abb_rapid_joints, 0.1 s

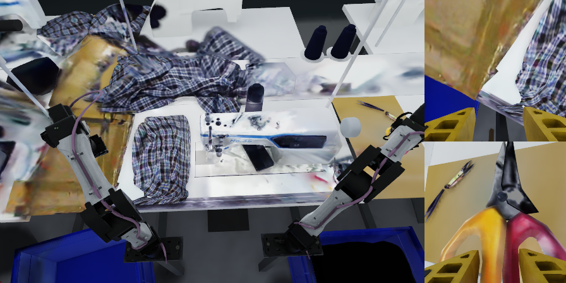R joints -53 116 103 -35 3 35, 323 -691 187, 36 -56 -74, -93 -13 -35, 32. L joints 34 85 95 -80 1 3, 258 421 260, 28 17 -95, 51 -86 0, 40. Camera -174 21 976, 55 0 -84, -3 -100 -2
T_ROB_R: MoveAbsJ [-53.2,115.8,102.6,-35.0,3.3,34.9], vmax, fine, tool0;
T_ROB_R: g_MoveTo 31.9;
T_ROB_L: MoveAbsJ [33.7,85.5,94.9,-80.3,1.0,3.4], vmax, fine, tool0;
T_ROB_L: g_MoveTo 40.1;

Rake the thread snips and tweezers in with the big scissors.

T_ROB_R: MoveAbsJ [-54.4,119.5,106.8,-34.3,-3.0,39.0], vmax, fine, tool0;
T_ROB_R: g_MoveTo 0.0;
T_ROB_L: g_MoveTo 39.1;
